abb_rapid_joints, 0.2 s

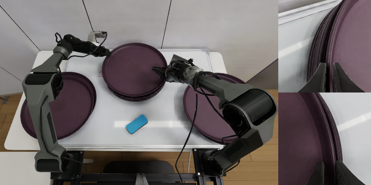R joints 29 106 -66 -24 31 70, 397 -145 101, 45 2 -89, -36 -91 -20, 11. L joints 0 137 -110 -50 54 45, 552 161 95, 32 -63 -71, -44 -76 47, 5. Camera -1 -2 761, 42 -1 -91, -2 -100 0
T_ROB_R: MoveAbsJ [29.1,106.5,-66.0,-24.1,31.3,70.3], vmax, fine, tool0;
T_ROB_R: g_MoveTo 11.3;
T_ROB_L: MoveAbsJ [-0.2,137.3,-110.1,-50.0,53.9,45.3], vmax, fine, tool0;
T_ROB_L: g_MoveTo 5.1;

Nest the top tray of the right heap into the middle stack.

T_ROB_R: MoveAbsJ [28.8,108.0,-65.0,-27.5,29.5,74.4], vmax, fine, tool0;
T_ROB_R: g_MoveTo 0.0;
T_ROB_L: MoveAbsJ [-0.3,137.8,-108.9,-52.4,52.6,49.1], vmax, fine, tool0;
T_ROB_L: g_MoveTo 0.0;
